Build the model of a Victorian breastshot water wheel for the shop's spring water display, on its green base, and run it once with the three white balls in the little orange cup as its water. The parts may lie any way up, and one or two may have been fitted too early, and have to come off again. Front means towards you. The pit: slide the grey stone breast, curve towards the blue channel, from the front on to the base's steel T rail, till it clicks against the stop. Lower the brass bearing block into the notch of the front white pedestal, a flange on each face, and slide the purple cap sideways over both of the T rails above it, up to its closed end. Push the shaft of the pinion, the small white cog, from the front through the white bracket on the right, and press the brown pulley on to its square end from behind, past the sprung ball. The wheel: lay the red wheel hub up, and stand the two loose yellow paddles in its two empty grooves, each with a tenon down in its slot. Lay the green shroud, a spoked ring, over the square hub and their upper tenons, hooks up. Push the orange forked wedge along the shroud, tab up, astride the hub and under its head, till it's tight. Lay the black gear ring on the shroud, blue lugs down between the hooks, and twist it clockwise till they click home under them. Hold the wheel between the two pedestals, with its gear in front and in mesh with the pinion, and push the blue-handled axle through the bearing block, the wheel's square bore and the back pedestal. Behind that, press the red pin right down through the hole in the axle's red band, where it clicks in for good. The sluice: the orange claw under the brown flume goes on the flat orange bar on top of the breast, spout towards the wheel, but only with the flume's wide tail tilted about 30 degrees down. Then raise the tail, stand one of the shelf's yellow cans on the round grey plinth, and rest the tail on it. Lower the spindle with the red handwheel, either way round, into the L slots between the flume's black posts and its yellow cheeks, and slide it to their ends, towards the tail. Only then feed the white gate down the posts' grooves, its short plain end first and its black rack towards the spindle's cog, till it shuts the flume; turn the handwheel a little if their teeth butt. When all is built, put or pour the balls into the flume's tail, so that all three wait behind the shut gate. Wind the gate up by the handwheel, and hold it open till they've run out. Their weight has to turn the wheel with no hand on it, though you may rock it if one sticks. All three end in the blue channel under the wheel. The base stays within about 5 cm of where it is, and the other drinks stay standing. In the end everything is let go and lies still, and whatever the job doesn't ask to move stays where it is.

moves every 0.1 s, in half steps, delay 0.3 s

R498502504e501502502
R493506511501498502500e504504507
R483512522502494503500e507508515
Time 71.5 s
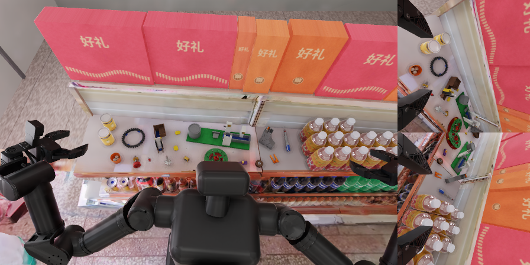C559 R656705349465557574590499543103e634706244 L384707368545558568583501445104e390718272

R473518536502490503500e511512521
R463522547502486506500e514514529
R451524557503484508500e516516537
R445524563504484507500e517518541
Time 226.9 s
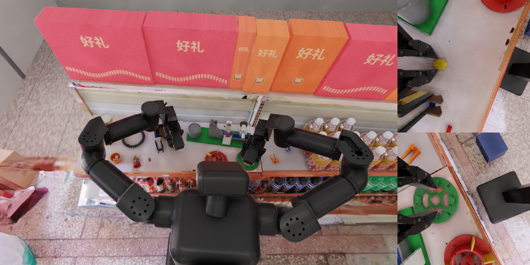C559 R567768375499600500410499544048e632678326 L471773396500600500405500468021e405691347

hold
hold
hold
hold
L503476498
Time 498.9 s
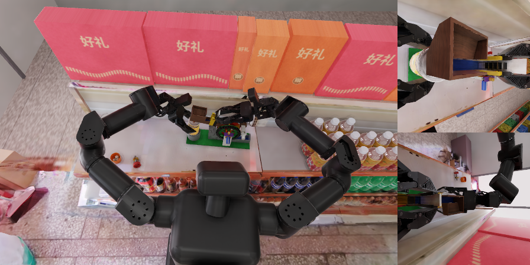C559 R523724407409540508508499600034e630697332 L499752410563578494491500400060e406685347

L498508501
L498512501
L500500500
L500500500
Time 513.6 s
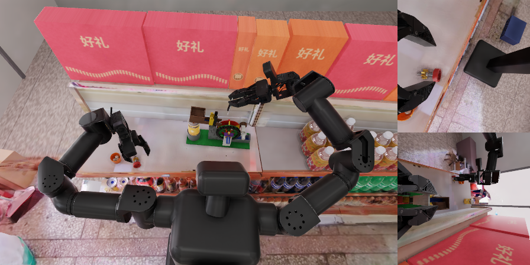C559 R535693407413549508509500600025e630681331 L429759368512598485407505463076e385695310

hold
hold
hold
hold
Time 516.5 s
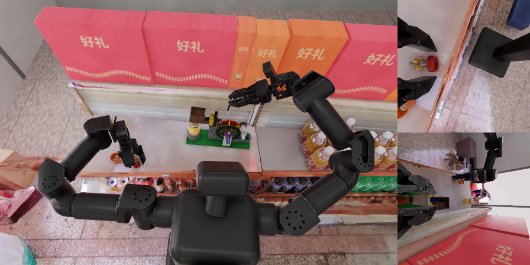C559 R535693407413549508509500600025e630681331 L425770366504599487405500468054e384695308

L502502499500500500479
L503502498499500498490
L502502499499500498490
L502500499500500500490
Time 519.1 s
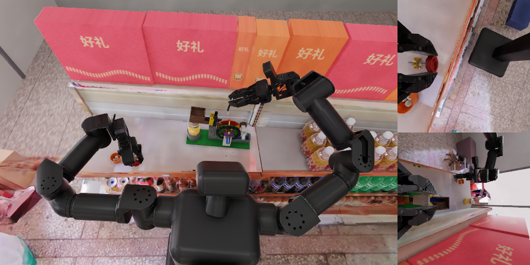C559 R535693407413549508509500600025e630681331 L426765366505599487405501468037e385695309

L683380538520524464490e533486583
L665374507516524469490e541472576
L689354485513526464490e550460582
L651378473513524475490e545462568
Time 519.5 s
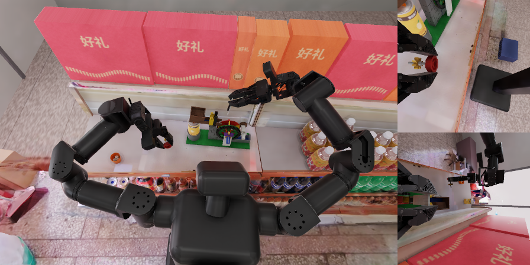C559 R535693407413549508509500600025e630681331 L469742380538593498409536481037e390695326

L561450485507512493490e521480529
L516490495
hold
hold
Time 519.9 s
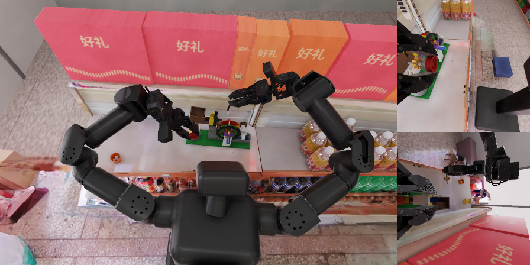C559 R535693407413549508509500600025e630681331 L499719378554584498416554497037e398689338

hold
L507500507e504500507
L519496526500502496490e518500522
L535490549502504492490e536500541
L551492565504506491490e552502557
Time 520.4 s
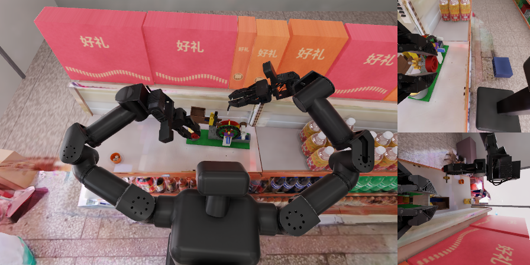C559 R535693407413549508509500600025e630681331 L500718378555584498416555498037e399688340

L563494569504508491490e564502564
L566496567502508492490e570504562
L562500558500506493490e567504554
L554504544500506493490e557504542
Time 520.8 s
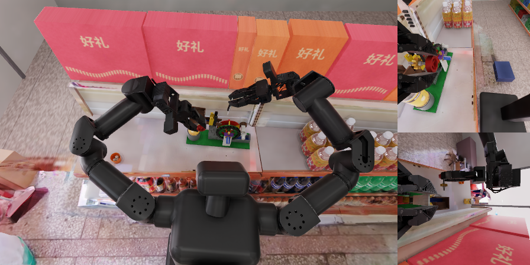C559 R535693407413549508509500600025e630681331 L508715388560580497420560502037e406688347

L533506526e538504526
L515506512e516502511
L502504503
L499504503
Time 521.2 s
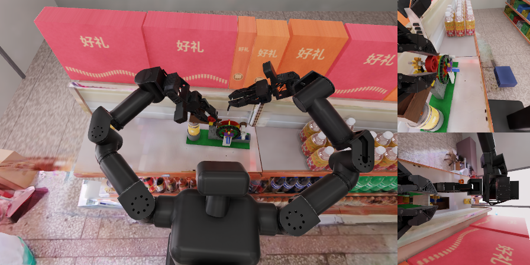C559 R535693407413549508509500600025e630681331 L519715398564577495423564506037e417689357

L499504503
L499504503
hold
hold
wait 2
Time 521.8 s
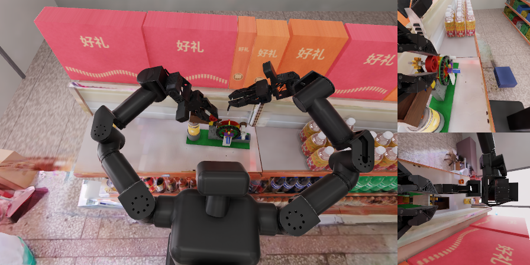C559 R535693407413549508509500600025e630681331 L520715399564577494424564506037e419689358

L500504500
L500506500
L500506500
L500506500
L500506500
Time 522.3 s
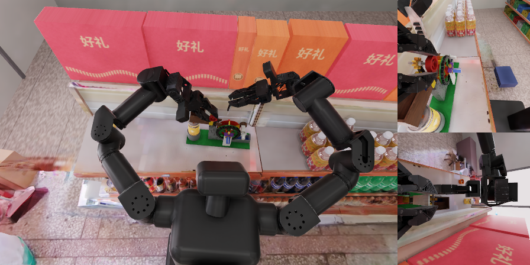C559 R535693407413549508509500600025e630681331 L520716400564577495423564506037e419689358

L500506500
L500506500
L501506502
L501508502
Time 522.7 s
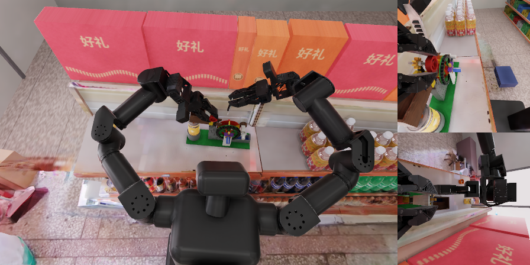C559 R535693407413549508509500600025e630681331 L520717400564577495423564506037e419690358

L501508502
L500506500
L500506500
L500506500
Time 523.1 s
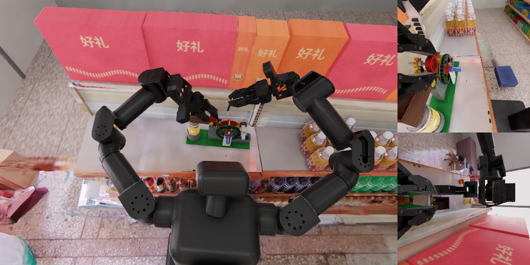C559 R535693407413549508509500600025e630681331 L520718400564577495423564507037e419690358

L500506500
L500506500
L500508500
L499508498
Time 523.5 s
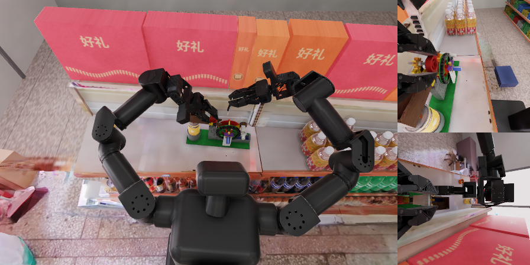C559 R535693407413549508509500600025e630681331 L520719400564577495423564506037e420691358

L501506497
L502506499
L500506500
L500506500
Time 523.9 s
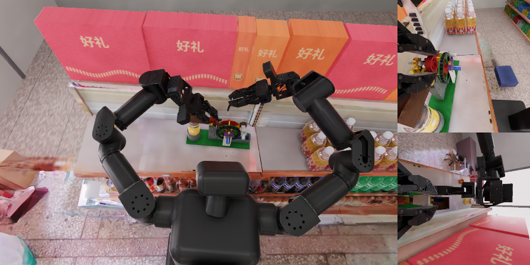C559 R535693407413549508509500600025e630681331 L521720400564577494423564507037e420691358

L500506500
L500506500
L500506500
L499506498
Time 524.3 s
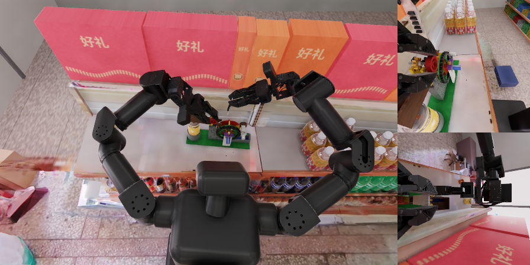C559 R535693407413549508509500600025e630681331 L521721400564577494423564507037e419692358

L499508498
L497508499
L497506499
L497506499
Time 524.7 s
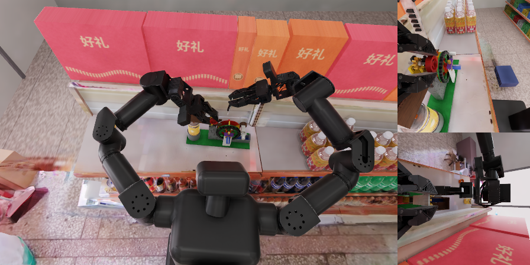C559 R535693407413549508509500600025e630681331 L521722400564577494423564507037e419692358

L497506499
L497508499
L498506501
L497506499
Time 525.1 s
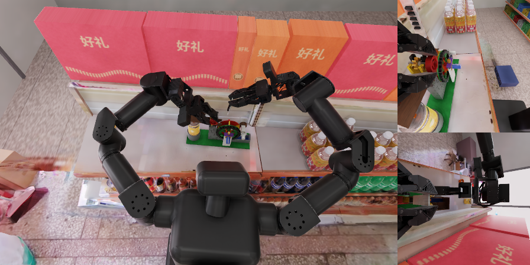C559 R535693407413549508509500600025e630681331 L521724400564577494423564507037e419693358

L498506501
L497508499
L497508499
L496506500
